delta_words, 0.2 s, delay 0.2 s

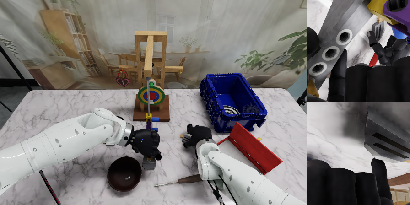R 170 698 412, -45 86 24, -41 4 -91, 53, tips -32 -120 203, -16 -186 199, -30 -138 94, -13 -137 83, 2 -129 80. L -16 620 320, -1 98 22, 100 1 1, 27, tips -33 148 186, -22 173 181, -29 139 86, -18 136 76, 1 131 70. Camera 708, 0 73 68, 100 0 0

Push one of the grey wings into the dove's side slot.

R right 4 up 1 near 1 tipaway 0 close 53t504495499i504505498 L right 0 tipaway 0 close 27t500500500i500500500
